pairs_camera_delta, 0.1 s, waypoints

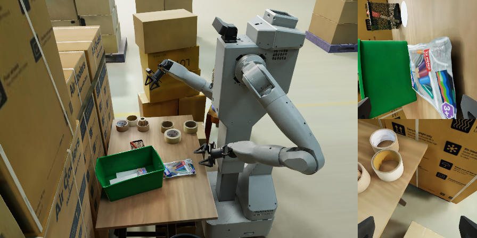R -226 -243 2021, -66 75 5, -51 -49 71, 79. L 113 226 1592, -93 24 29, 36 79 49, 88. Camera 1161, 0 -83 -56

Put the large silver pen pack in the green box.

R: position x=+0 y=+0 z=+0 rotation rx=+0.0 ry=-0.2 rz=+0.2 grip=+2 | L: position x=-5 y=+3 z=+2 rotation rx=+0.4 ry=-0.4 rz=+0.2 grip=+2
